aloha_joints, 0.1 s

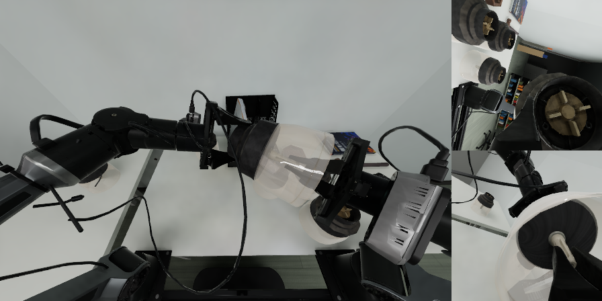R joints 58 34 -30 -23 -1 -19, 141 -78 351, 53 85 1, 63 -41 66, 13. L joints -22 67 -61 -74 59 -20, 208 17 349, 15 -95 -27, 30 -21 93, 74. Camera 1 40 539, 68 3 -73, 0 -100 -3
[-0.391, 1.168, -1.059, -1.293, 1.033, -0.356, 0.75, 1.014, 0.588, -0.521, -0.405, -0.019, -0.330, 0.13]

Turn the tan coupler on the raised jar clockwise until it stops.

[-0.388, 1.169, -1.060, -1.292, 1.046, -0.365, 0.58, 1.005, 0.587, -0.520, -0.994, -0.011, -0.919, 0.00]
